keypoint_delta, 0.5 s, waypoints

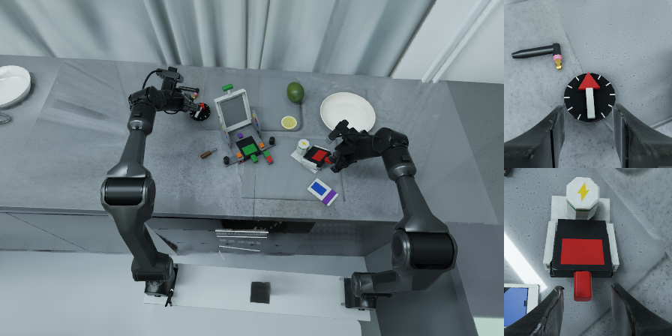R 262 774 458, -31 88 36, 64 -8 77, 33. L -206 741 640, 27 73 63, 93 -2 -37, 31. Camera 873, 1 88 47, 100 -1 0

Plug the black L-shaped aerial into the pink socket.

R500500500497501496503500503 L503552589472489528476486512
